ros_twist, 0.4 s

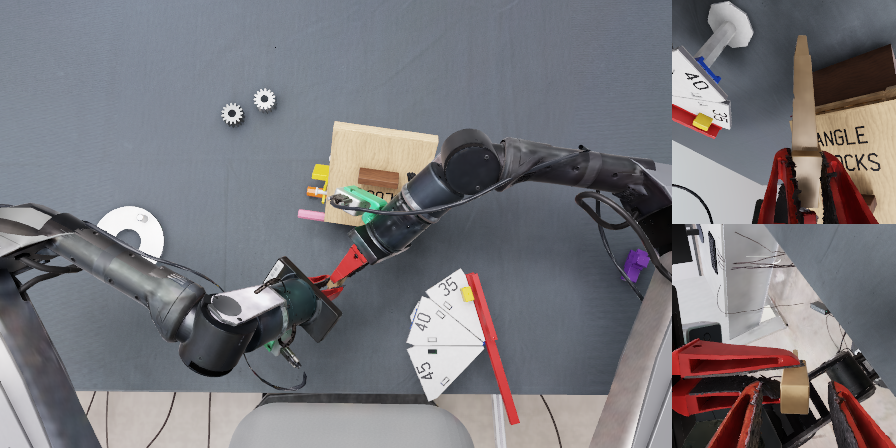R 294 -9 268, -54 65 -53, 23 -50 -84, 33. L 278 16 261, 21 -48 -85, 70 68 -22, 15. Camera 279 0 995, 11 1 -99, -2 -100 -1

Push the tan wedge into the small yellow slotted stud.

right_twist: {linear: {x: -0.007, y: 0.008, z: -0.003}, angular: {x: 0.00, y: 0.00, z: 0.00}}
right_gripper: {position: 0.032}
left_twist: {linear: {x: 0.000, y: 0.000, z: 0.000}, angular: {x: 0.00, y: 0.00, z: 0.00}}
left_gripper: {position: 0.000}
